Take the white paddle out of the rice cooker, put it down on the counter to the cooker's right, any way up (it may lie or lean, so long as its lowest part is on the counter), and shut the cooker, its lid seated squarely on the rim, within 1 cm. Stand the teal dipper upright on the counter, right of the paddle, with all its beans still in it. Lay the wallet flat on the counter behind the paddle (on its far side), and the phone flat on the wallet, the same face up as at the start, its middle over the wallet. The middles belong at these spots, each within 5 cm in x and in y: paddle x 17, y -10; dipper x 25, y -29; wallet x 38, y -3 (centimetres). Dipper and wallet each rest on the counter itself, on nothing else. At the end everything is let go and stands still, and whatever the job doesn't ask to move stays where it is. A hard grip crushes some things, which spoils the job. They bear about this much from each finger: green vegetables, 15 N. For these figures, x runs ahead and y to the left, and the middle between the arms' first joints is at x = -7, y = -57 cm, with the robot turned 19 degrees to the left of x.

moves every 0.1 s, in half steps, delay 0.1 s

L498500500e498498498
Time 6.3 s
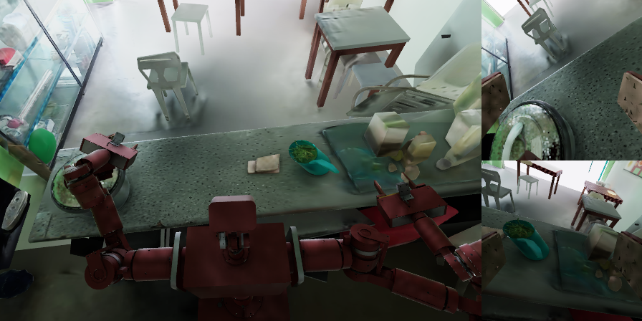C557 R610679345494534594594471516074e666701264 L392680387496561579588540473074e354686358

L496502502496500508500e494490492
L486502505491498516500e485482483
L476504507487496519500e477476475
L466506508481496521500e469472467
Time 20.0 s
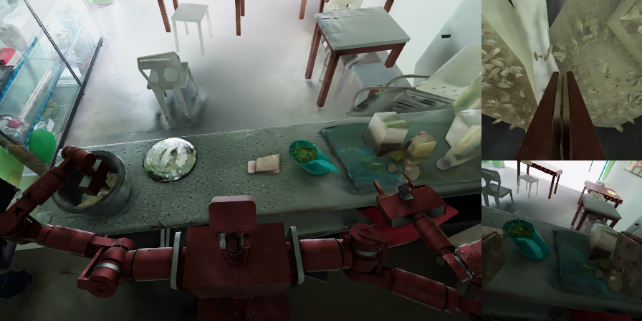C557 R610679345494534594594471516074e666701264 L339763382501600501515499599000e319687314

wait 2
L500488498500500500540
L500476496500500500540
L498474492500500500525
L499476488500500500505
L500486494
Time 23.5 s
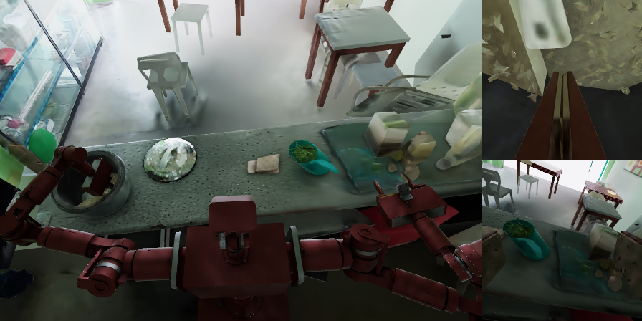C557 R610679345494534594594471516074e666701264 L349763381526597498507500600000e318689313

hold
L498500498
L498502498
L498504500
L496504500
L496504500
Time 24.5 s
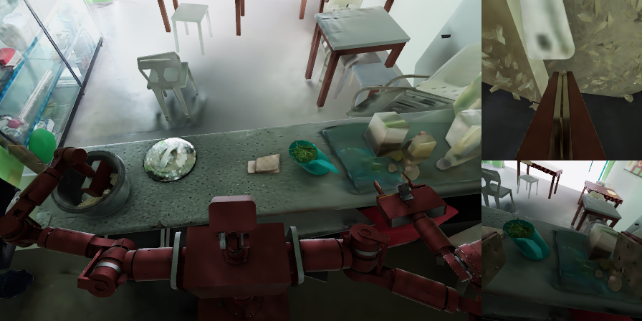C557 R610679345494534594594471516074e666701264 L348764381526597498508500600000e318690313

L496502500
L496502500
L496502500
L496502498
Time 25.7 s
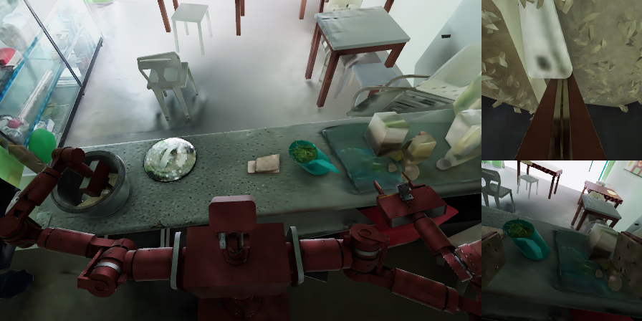C557 R610679345494534594594471516074e666701264 L346765381526596498508500600000e317691313

L496500502
L496500502
L496500502
L496500504
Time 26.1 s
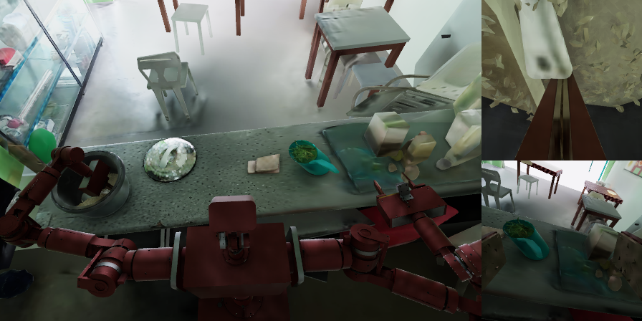C557 R610679345494534594594471516074e666701264 L345765382527596498508500600000e318690313

L496500502
L496500502
L496500502
L500500500
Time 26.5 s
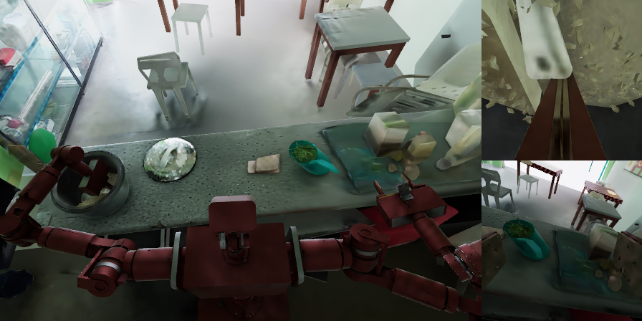C557 R610679345494534594594471516074e666701264 L345765383527596498508500600000e318690314

L500500500
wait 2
L498496504
L496490508
L496488508
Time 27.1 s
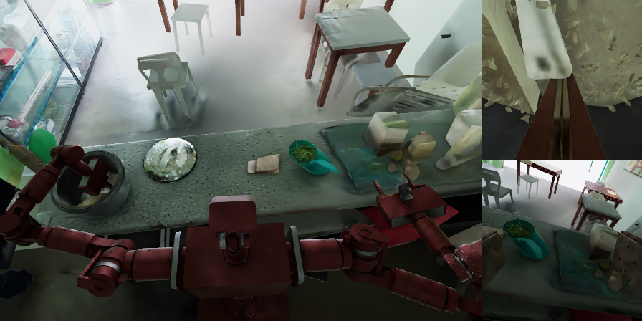C557 R610679345494534594594471516074e666701264 L344764383527596498507500600000e318689314

L496490510
L495492512
L495494512
L495496514
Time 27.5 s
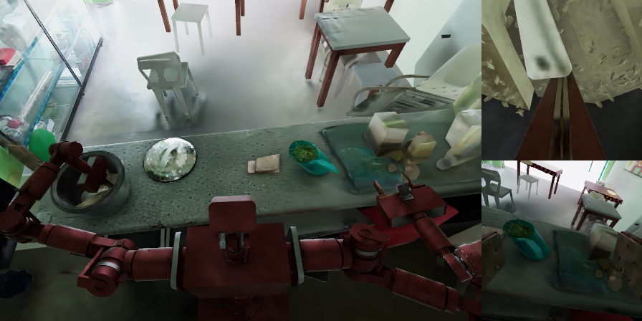C557 R610679345494534594594471516074e666701264 L343762385526596498507500600000e319687316

L497496514
L500498508
hold
hold
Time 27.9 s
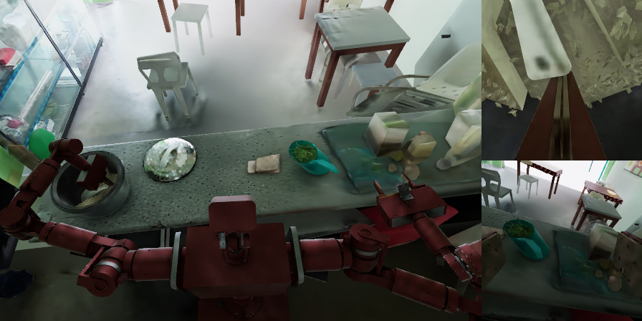C557 R610679345494534594594471516074e666701264 L343762387526597498508500600000e321686318

hold
L506502500
L510502500
L512502501
L514504501
L508504500
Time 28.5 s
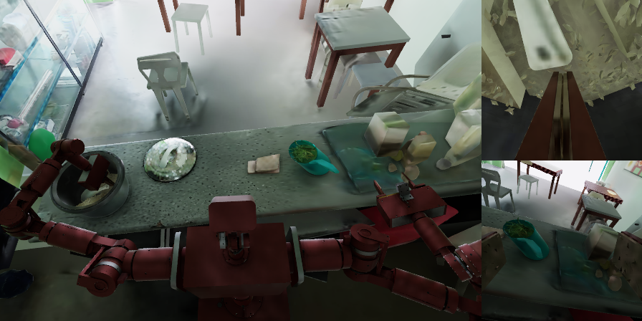C557 R610679345494534594594471516074e666701264 L344762387526597498508500600000e321686319

hold
hold
hold
L500498500500500500540
L500500500500500500540
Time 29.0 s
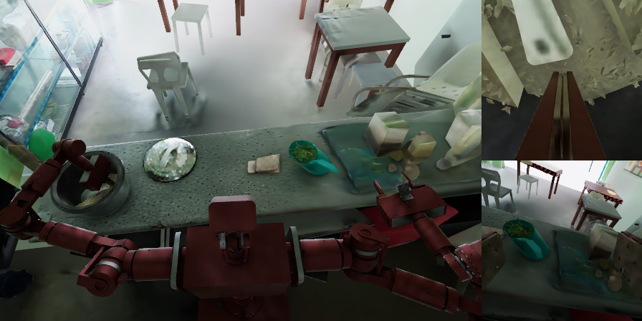C557 R610679345494534594594471516074e666701264 L345763387526597498508500600010e321686319

L500500500500500500520
hold
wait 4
L490504498502496510500
L480508495501492520500
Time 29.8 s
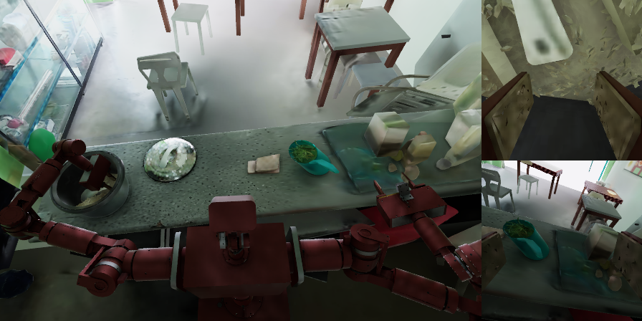C557 R610679345494534594594471516074e666701264 L345763387525597498507500600040e321686319

L474508497501492524500
L474510497501490524500
L476510495501492522500
L478508497501492522500
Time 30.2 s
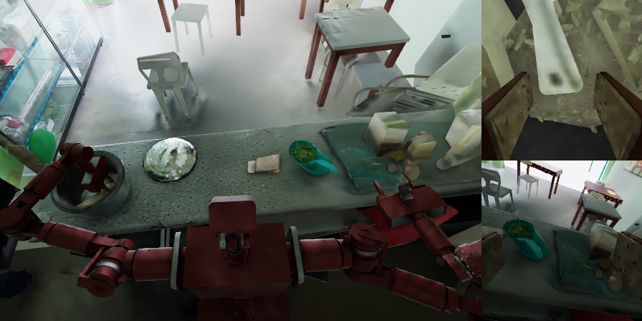C557 R610679345494534594594471516074e666701264 L340765386508600500500500600040e320685317

L486504499501496512500
L496500500
hold
hold
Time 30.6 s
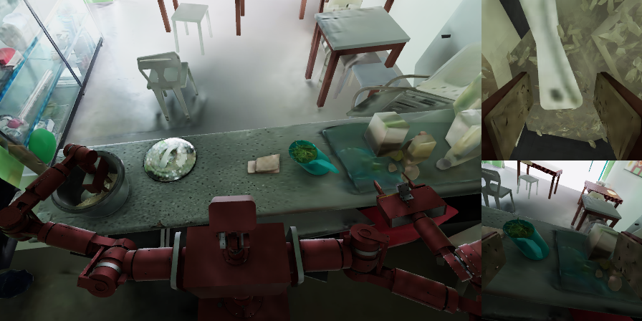C557 R610679345494534594594471516074e666701264 L338765386501600501498499600040e320685317

hold
L500502498500500500460
L500500500500500500460
L500500500500500500474
L500500500500500500474
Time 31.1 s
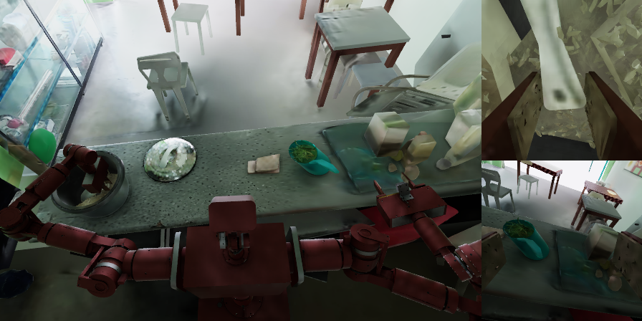C557 R610679345494534594594471516074e666701264 L338765386501600501498499600026e320685317

L500500500500500500474
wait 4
L500474500
L500448500
L500426500500500502490
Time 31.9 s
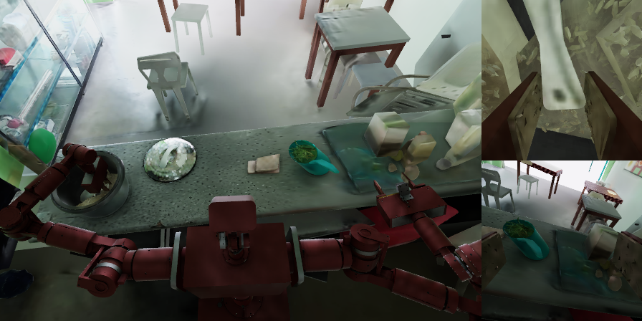C557 R610679345494534594594471516074e666701264 L338763385501600500497500600026e321683317

L504414500500500504490
L514400501499500516490
L522392501499500528490
L548400500500504534490
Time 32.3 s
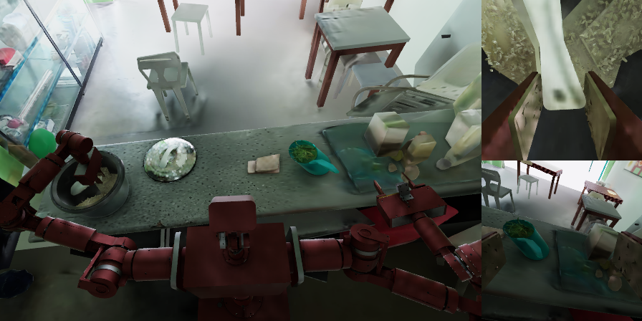C557 R610679345494534594594471516074e666701264 L339744386492600499497501600026e326674318

L570412497500508534490
L594448494501516520490
L612482493502520508490
L618498493500520504490
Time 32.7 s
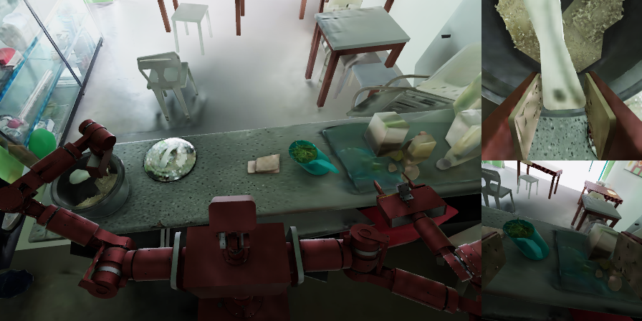C557 R610679345494534594594471516074e666701264 L356729385474597501505500600026e339658323

L620502493500520502490
L621502491500520502490
L621502491500520502490
L620504493500520502490
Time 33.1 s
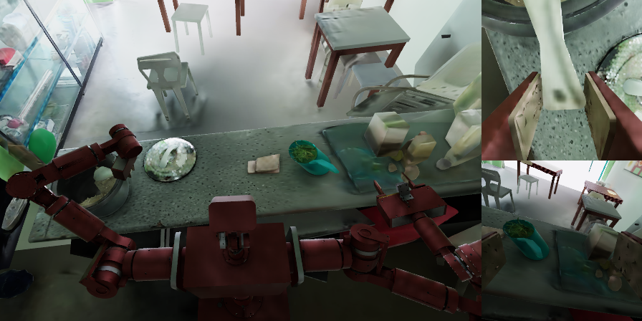C557 R610679345494534594594471516074e666701264 L381729383473596505519500598026e352650329

L618504493500520502490
L614522493500518502490
L611542491500518502490
L584574494500514502490e562514549
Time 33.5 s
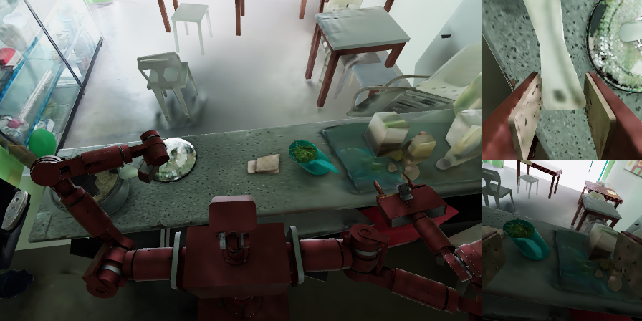C557 R610679345494534594594471516074e666701264 L406732382473596509532500595026e369645336

L556600496500510502490e546530556
L526614497498506500490
L508618498
L500616500
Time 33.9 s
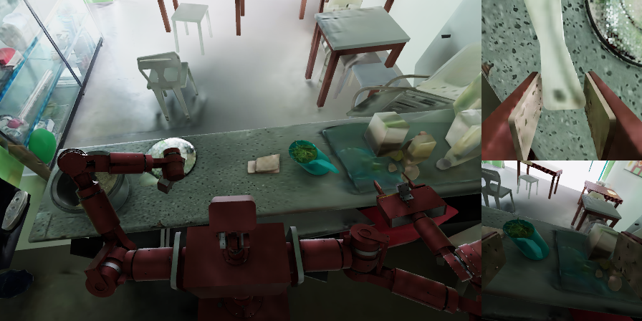C557 R610679345494534594594471516074e666701264 L417753381474596511538500593026e379651347

L498616500
L498590498
L500562498
L500544500
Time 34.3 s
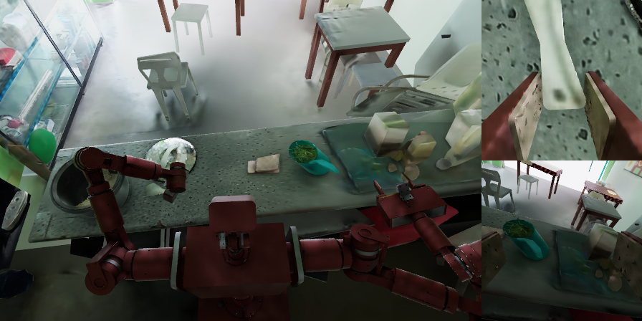C557 R610679345494534594594471516074e666701264 L416774381473596510538501593026e383660356

L500538498e522510511
L500520498e518500503
hold
hold
